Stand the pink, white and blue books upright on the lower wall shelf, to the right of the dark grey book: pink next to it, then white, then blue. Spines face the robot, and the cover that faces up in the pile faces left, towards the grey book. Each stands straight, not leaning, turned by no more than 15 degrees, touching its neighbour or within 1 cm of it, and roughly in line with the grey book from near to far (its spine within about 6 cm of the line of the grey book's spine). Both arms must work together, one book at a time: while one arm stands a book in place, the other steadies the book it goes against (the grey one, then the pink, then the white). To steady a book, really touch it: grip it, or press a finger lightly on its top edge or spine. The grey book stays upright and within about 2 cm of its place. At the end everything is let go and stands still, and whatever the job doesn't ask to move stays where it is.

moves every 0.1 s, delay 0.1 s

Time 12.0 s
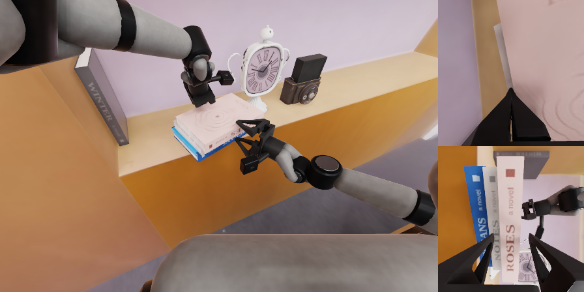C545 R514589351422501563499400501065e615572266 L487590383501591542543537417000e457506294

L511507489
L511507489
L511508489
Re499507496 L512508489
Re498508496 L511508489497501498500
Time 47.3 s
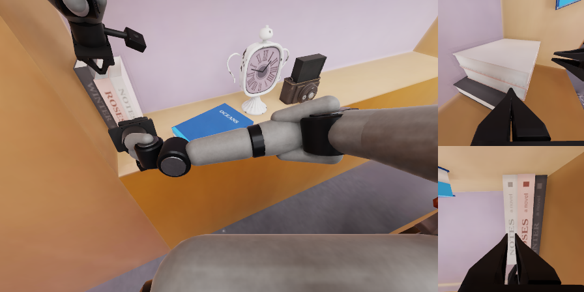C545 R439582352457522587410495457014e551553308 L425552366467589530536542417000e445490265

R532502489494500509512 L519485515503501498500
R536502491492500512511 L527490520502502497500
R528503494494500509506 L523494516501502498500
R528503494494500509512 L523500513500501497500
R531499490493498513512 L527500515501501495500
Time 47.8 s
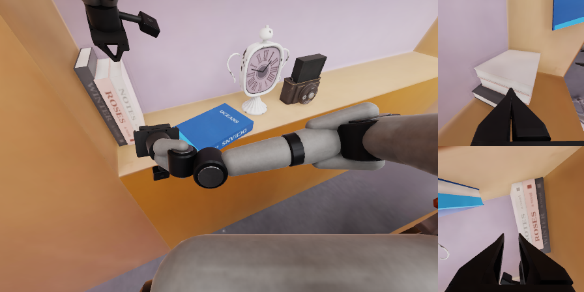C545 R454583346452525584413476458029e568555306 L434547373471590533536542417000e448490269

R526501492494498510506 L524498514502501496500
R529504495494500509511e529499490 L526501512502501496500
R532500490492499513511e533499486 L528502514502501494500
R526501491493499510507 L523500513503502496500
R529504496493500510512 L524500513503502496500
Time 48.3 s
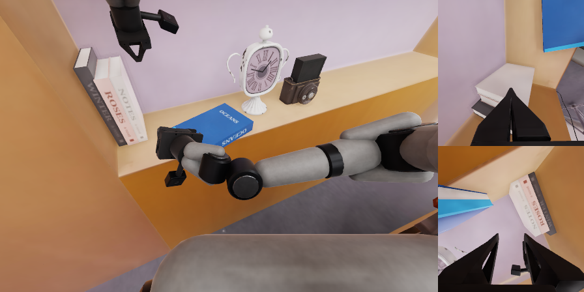C545 R467582341444523580422454459047e583556301 L447549378480592534538539416000e451491275

R532502491492499513511 L529502515503501494500
R526503493493499509506 L524501513503501496500
R526508498492500509511 L523506512502501496500
R528506497491499514510 L526509514503501495500
R523505500494500510506 L521507512503501497500
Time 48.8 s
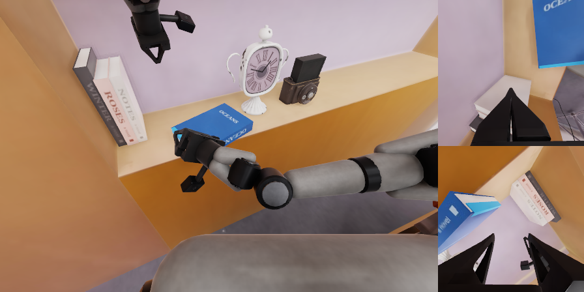C545 R480583338437521575434435463065e596557293 L459552383489593536540537416000e453493280

R522509505494501509500 L519513510502501497500
R522508506492499514500e515499486 L520517513503501496500
R520509505493500510500e512497489 L515513510502501497500
R519512509494500508500 L512518508501501498500
R519512513493499513500 L512522511503501497500
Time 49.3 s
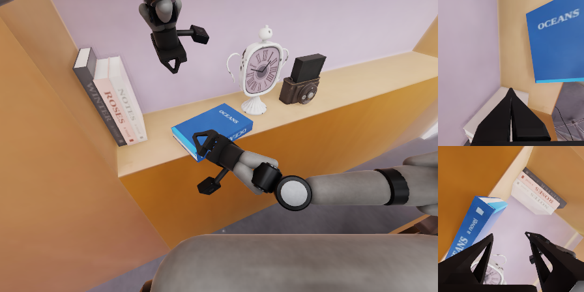C545 R490586340431516571451418471068e604559285 L468562388496593536541535416000e454498287

R516515509494500508500 L511517509503501498500
R516519508492499508500 L508523507
R516517510491498513500 L509525509502500499500
R515514510494500509500 L509519507
R515520508493499508500 L507522506502501498500
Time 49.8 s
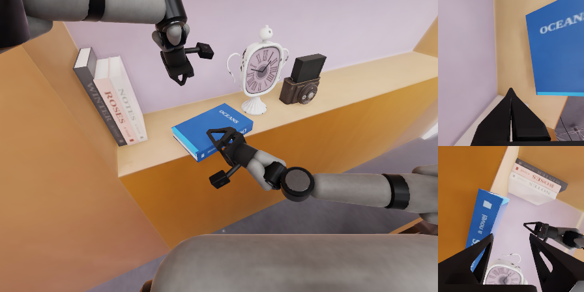C545 R498593346428511568467408480068e607562281 L471575390498593536542534416000e454504291

R515516510492497512500 L507523509503501498500
R515514511494499508500 L506519507
R512514506494499507500 L506519506
R510511506494498509500e502517490 L506514508503500499500
R512512509495500508500e501520488 L507513508503501499500
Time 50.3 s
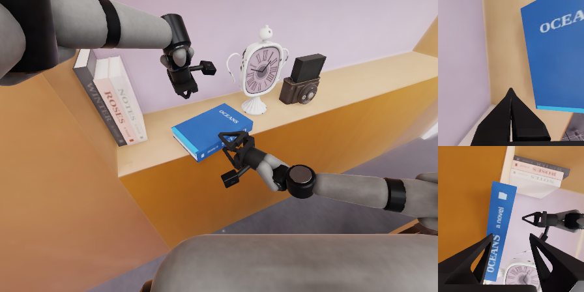C545 R504599350424506565483402489068e608566279 L473586391500593537542533415000e454510295

R509514503494499507500 L506513506
R505511499496499504500 L504505506
R505504504498500503500e500513491 L503501507503500499500
R505503504498500504500e500517489 L503500508504500499500
R503508500496499504500 L502502507503500500500
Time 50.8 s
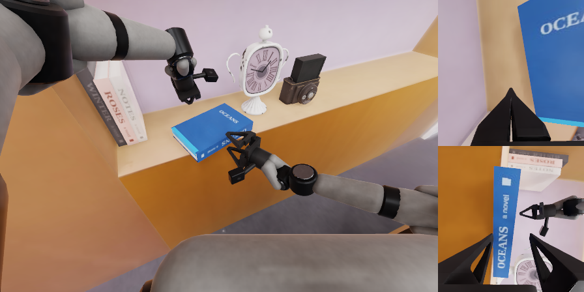C545 R508602354424502564493400495068e608573275 L475592392502593537542533415000e454513297

R501509498496498503500 L503502505
R504504503498500503500 L504500506
R504501504499500503500e498516489 L503500506
R502502502498499503500e497520486 L503500507
R500506498497499502500 L503499506
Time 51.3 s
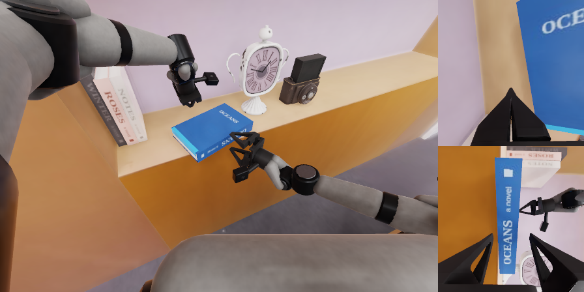C545 R511604356423500564498400498068e608578272 L475596393502593537542532415000e454515298

R496505495 L503496506503501499500
R498500499 L502495506503501499500
R498499500 L501494505
R499499500 L501495505
R498498500 L501494505
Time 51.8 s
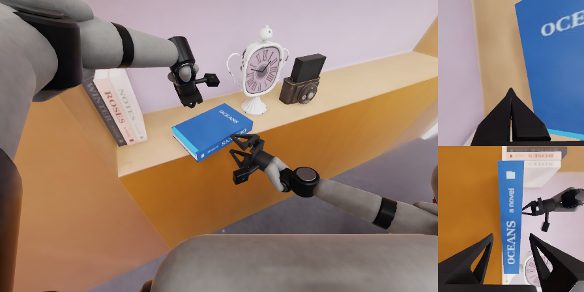C545 R511606354423500563500400501068e607581270 L476597393503593537542532415000e455516299

R499498500 L501495505
R499499500 L501495505
L502494505
R499499500 L502494505
R499498500 L501494505
R499498500 L501494505
L501494505
L502494505
L501506505
L501517505
L498525505
L500526505
L505516500
L510508493
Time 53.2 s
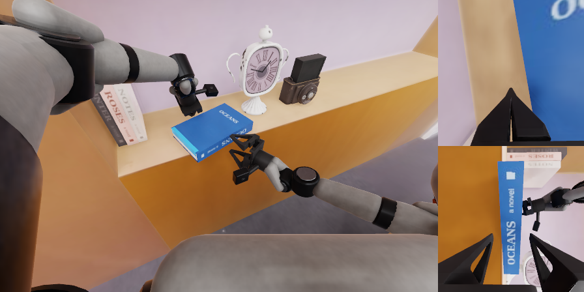C545 R511606354422501563500400501068e607581270 L475607393504593537543532415000e454521300

L514501489
L513498487
L509498491
L507498493
L508499491
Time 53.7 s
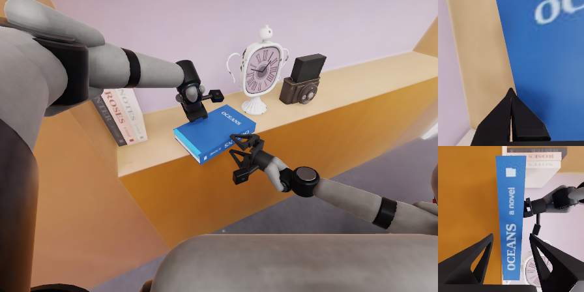C545 R511606354422501563500400501068e607581270 L480609389503592539542534416000e453521300

L510500489
L508500493
L506501494
L506502493
L508502491
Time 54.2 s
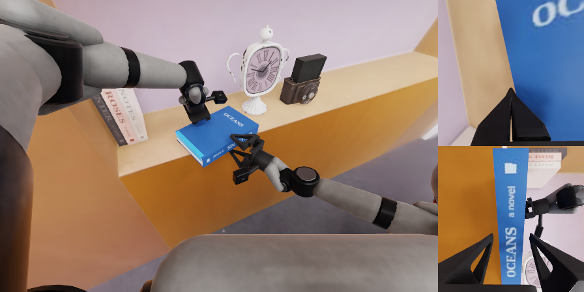C545 R511606354422501563500400501068e607581270 L483608386503591540542535417000e452520299

L508503491
L508503491
L507504491
L506504493
L504504495
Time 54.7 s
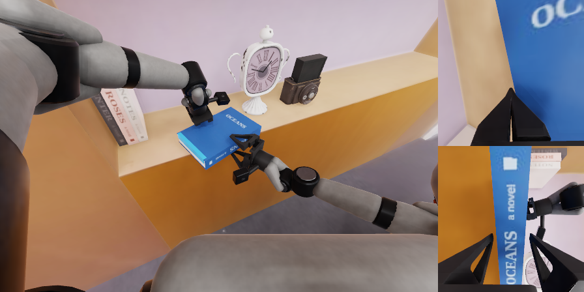C545 R511606354422501563500400501068e607581270 L485608384503591541543536417000e452519299

L504504495
L504504495
L504504495
L504504495
L503504495
L504504495
L502490500
L499476504
L499476505
R500501500500499500460e496514490 L496468507502500502500
R500501500500499500460e495517487 L495463504
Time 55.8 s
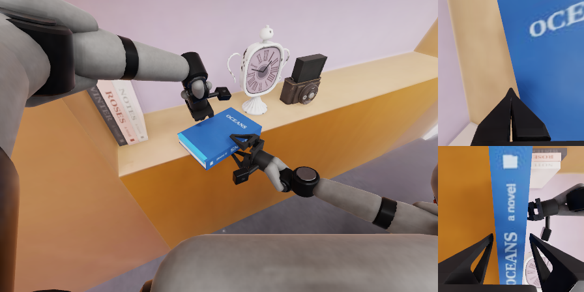C545 R511605355422501563499400500060e607581269 L486603383504593538542533415000e452516297

R498504496499500501460 L493455505503499502500
R496500496500500501461 L495468504503499502500
R497499498501500500461 L497469503503500502500
R498499499501500500461e495512491 L497465500
R498498499e494514490 L494456502502500502500
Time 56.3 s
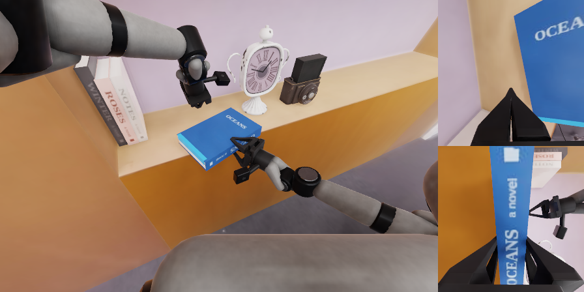C545 R511606355422501563499400501040e606585266 L484589383501593538541534415000e453509294

R498500498 L494467504503499502500
R497494498 L496469502502499502500
R496486498501500499490 L493465501
R495481498502500499490e501503495 L492455502503500502500
R497483500e498505495 L494467503504500502500
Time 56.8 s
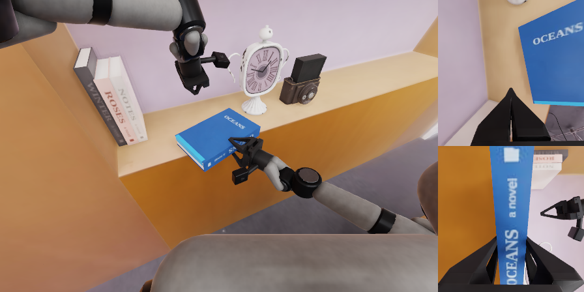C545 R510605354422504562497400502040e605588263 L482574382500593537541534415000e454501289

R492482498505501498490 L494469502503499502500
R483477494507501494490 L493465501502499503500
R480474494508501493490 L492455502503500503500
R488480497506501497490 L493466503503500502500
R488479498507501496490 L488472500503499502500
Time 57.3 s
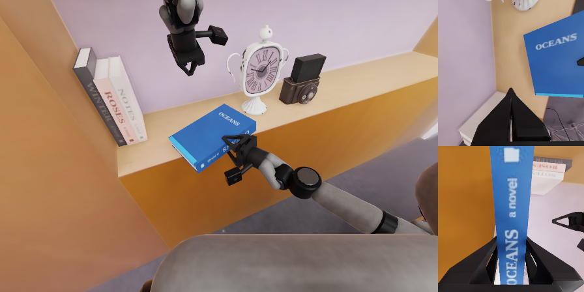C545 R504601351423509563487401497040e605589262 L480559381497592539540536416000e455495283

R484475497509502493490 L480471497502499503500
R479471495510502491490 L475464496503500504500
R487478497507501496490e500492512 L485472500503500502500
R490479498506501497490e502489513 L479483498503500502500
R491477501509502494490 L470490495502500504500
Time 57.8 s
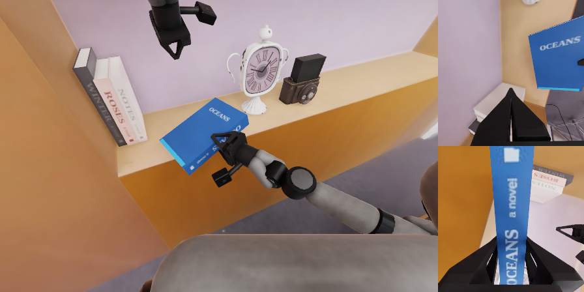C545 R497595347425514565473404489040e604588265 L471548379494592540539539417000e454490277

R487474499510503491490 L461489492502499504500
R491479500507502496490 L478487496503500502500
R493480500507501496490e500489513 L479491496502500502500
R492479500509502493490e501485516 L471496494502501504500
R491476500510502491490 L465497492502500504500
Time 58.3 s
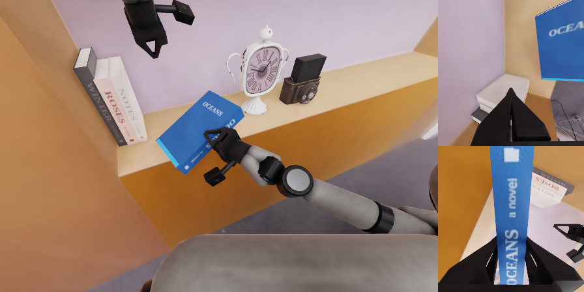C545 R493590346429518568460410481040e604585269 L457547376489591540538541417000e449490271

R495481501507502496490 L474493495502499502500
R493482500507502496490 L477493496502500502500
R488481498508502494490e496488517 L472495494503501503500
R485478497509502492490e494484522 L464497491502500504500
R491482501507501495490 L473494495502499503500
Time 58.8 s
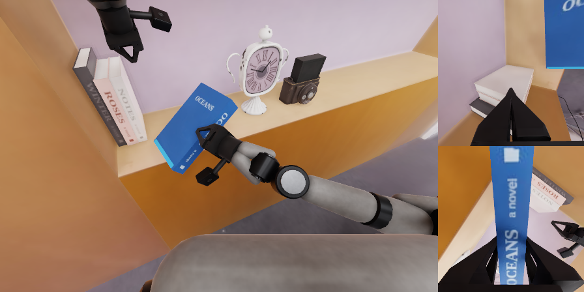C545 R487585343434522572445421473040e602580276 L440548371484590540537543418000e444490265

R489482501508501494490 L477493496503500502500
R483481499510502490490 L472494495503501503500
R484481499509501492490e489487521 L473495495502500503500
R482482501509501492490e487483525 L486502498
R479482505511502488490 L498507502
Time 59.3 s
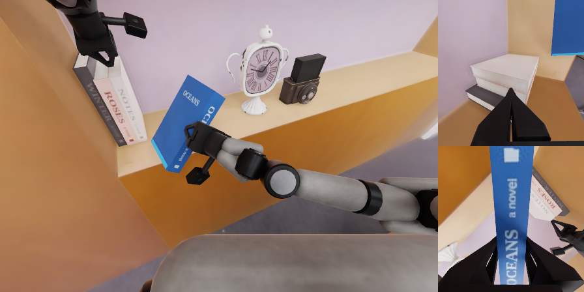C545 R482582342439525575433433468040e598576284 L430549368482589541536545418000e440491261

R474481506513503486490 L500509503
R473482506513502486490 L500511502
R472485506512501486490e471477529 L500509502
R471486507512501485490e469473529 L500508503
R470487509512502485490 L499504502
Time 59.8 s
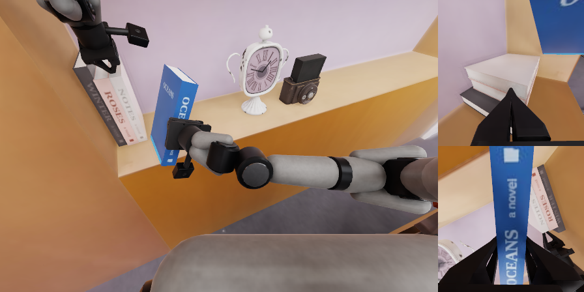C545 R470578345449527582417460461040e586569296 L430553369481589542535546418000e439492262

R470489509511502487490 L499504501
R478490504508500493490 L499504500
R482491504507500494490e480480512 L499504500
R483492506507500493490e480477512 L499504500
R482490507507501494490 L499504500
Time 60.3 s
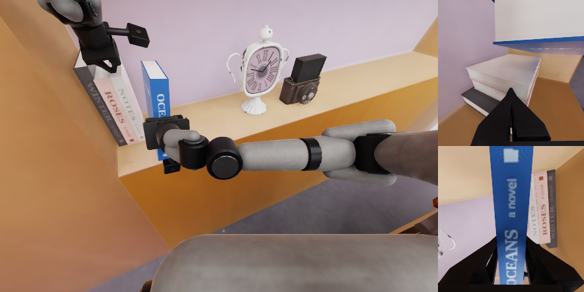C545 R460578349457526586410484460040e574561304 L430553369481588543534547419000e439492262

R486491505506501495490 L499504500
R489491501505499498490 L499503500
R490490501504499499490 L499504500
R491491503504500499490e489485505 L499504500
R490490503504500499490e488483505 L499503500
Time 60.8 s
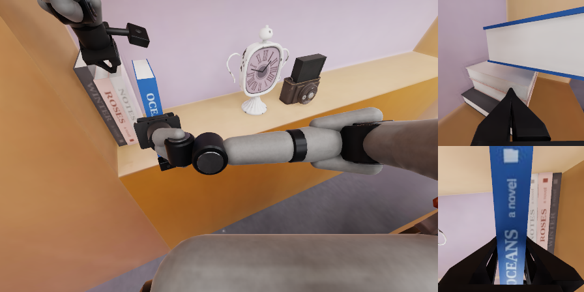C545 R456578351460525588408494460040e567557307 L430553369481588543535547419000e439492262

R491490503504500499490 L499503500
R491490503504500499490 L499503500
R490490502504500499490 L499504500
R491489501503500500490 L499503500
R494489500503499501490 L499503500
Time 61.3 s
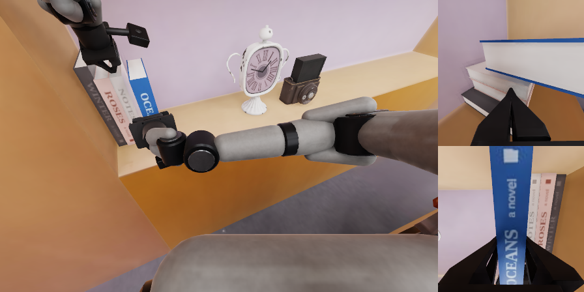C545 R453579353462524589408501461040e563553308 L430553369481588543535547419000e439492262

R496490500503499502490 L499503500
R496490501502499502490 L499504500
R496490501502500502490e497493501 L499503500
R497489501502500502490 L499504500
R496489500503499502490 L499504500
R496489500502499503490 L499503500
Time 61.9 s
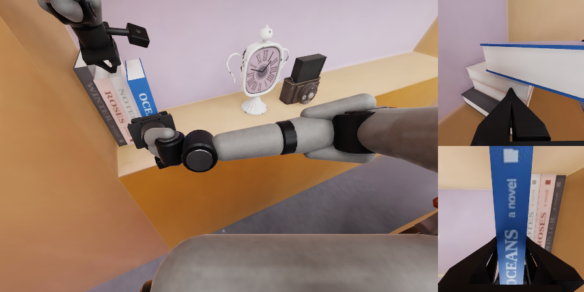C545 R453579353463524590408502461040e562552308 L430553370481588543535547419000e439492262

R496489501502499503490 L499503500
R497489501502500503490 L499503500
R489491509502499503490 L499504500
R482494517503499503490 L499503500
R479495520502499503490 L499504500
R480497517502498503490 L499504500
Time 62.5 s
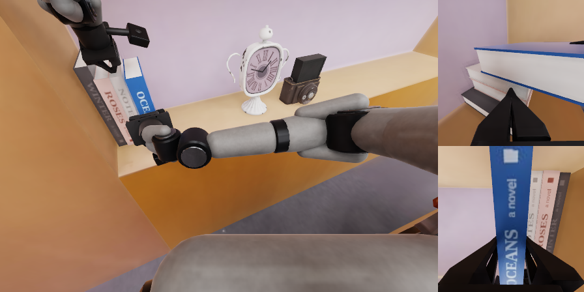C545 R450579357463523590408502461040e559552309 L430553370481588543535547419000e439492262

R483497514501498503490 L499503500
R486497513501498503490 L499503500
R491499509e490495500 L499503500
R494501506e492495500 L499504500
R496502503 L499504500
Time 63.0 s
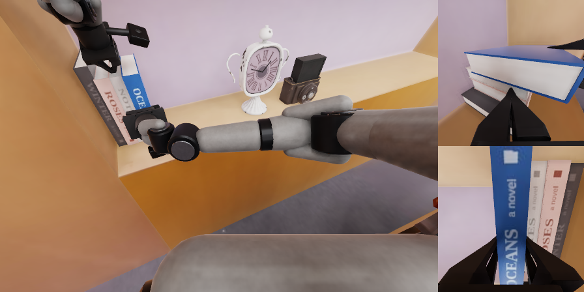C545 R444580364461521590408501460040e553553309 L430553370481588543535547419000e439492262

R498506501 L499503500
R499506499500499500516 L499503500
R499504499501499500516 L499504500
R499504499500499500515 L499503500
R498501500 L499504500
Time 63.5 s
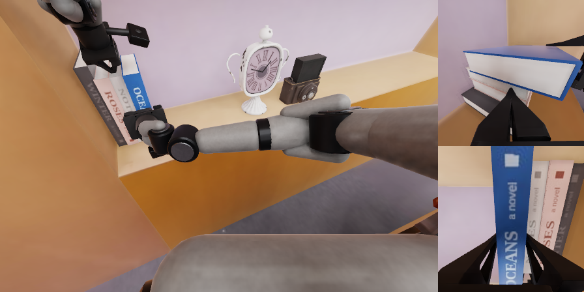C545 R444581364461520590408501460053e553552309 L430553370481588543535547419000e439492262

R498501499 L499503500
R498501499 L499503500
L499504500
R498501500 L499503500
R498501499 L499504500
R502501490 L499503500
R506501480 L499503500
R509501475 L499504500
R512502480 L499503500
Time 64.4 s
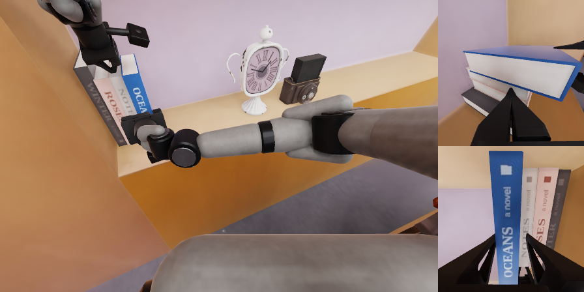C545 R445582358460521589409500459054e554552309 L430553370481588543535547419000e439492262

R510500491501501501460e507490500 L499503500
R509499500501501501460e505489501 L499503500
R506498505501501500470 L499503500
R505501504500501500490 L499504500
R499501507 L499504500
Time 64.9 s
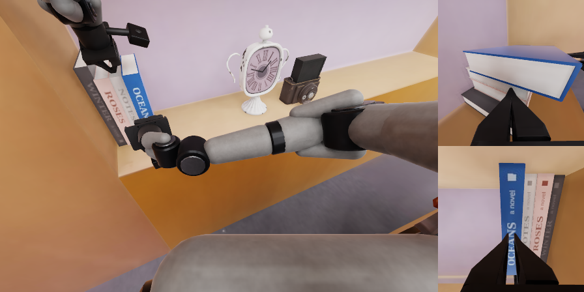C545 R448581355460520589409501459009e557550309 L430553370481588543535547419000e439492262

R496501512 L499504500
R494501516 L499503500
R491500513 L499504500
R491500512 L499504500
R494502511 L499503500
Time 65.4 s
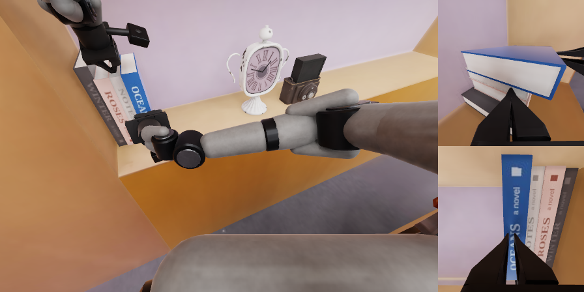C545 R446581361461519590408501460009e555550309 L430553370481588543535547419000e439492262

R495502509 L499503500
R497503505 L499504500
R498503505 L499504500
R497503505 L499503500
R497503507 L499504500
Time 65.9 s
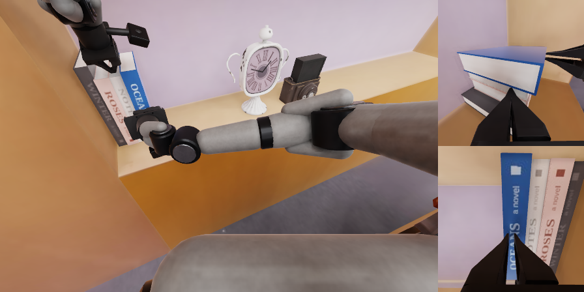C545 R445581364460519590408500460009e553550309 L430553370481588543535547419000e439492262

R497503506 L499503500
R498503507 L499503500
R498503505 L499504500
R500504503 L499503500
R500504501 L499503500
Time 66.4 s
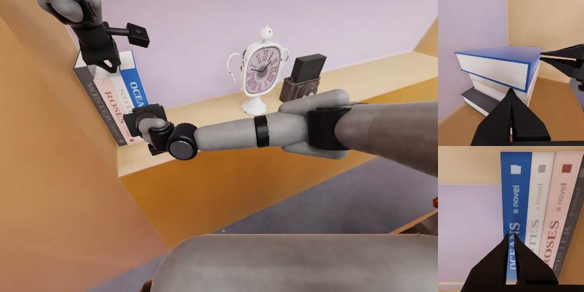C545 R443580366460519590409501460009e551550309 L430553370481588543535547419000e439492262

R500504501 L499504500
R500503501 L499503500
R500503501 L499503500
R500503501 L499504500
R500503501 L499504500
R500503501 L499503500
R501503501 L499503500
R501503501 L499503500
R501502500 L499503500
L499504500
R506500487 L499491500
R512500474 L499478500
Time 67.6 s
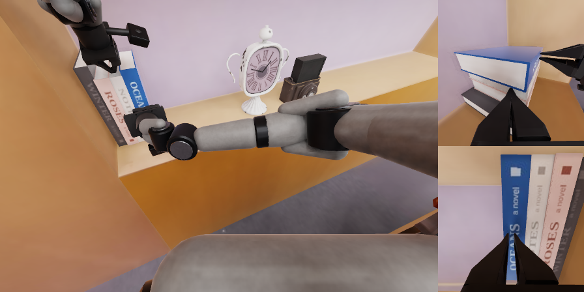C545 R444581366460519590409500459009e552550309 L430553369481588543535547419000e440492261

R520495471500500500540 L505471495500500500521
R526487479501501500540 L510466494503501501521
R527484484501501500532 L511467493503501501516
R524487485500501500540 L516472488501500501540
R520490487500501501539 L517475485501499501540
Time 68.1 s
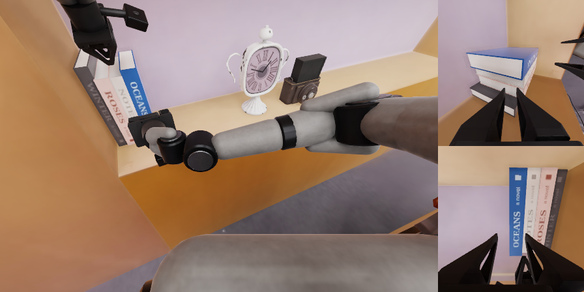C545 R454577352459520589409501458066e563547309 L434543365481589541535545418034e441489257

R516491490501501501523 L517477486502501501528
R513493492501501500506 L513481488502501500510
R509495496 L505487492
R504496499 L505489493501499500529
R502498499 L506490493501499500528
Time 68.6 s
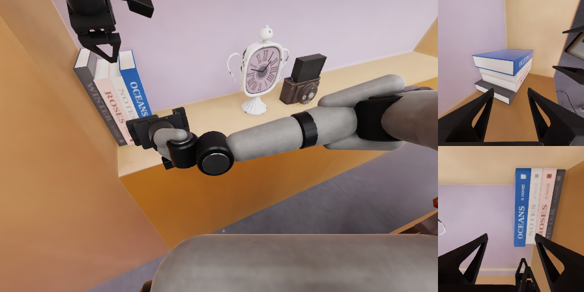C545 R459575349460520589409501459088e568544308 L439537360481588542534547418068e443487252

R501498499 L507488494501500500516
R501498499 L505488495
R501498499 L504490495
R501498499 L504491496
R501498499 L504491496
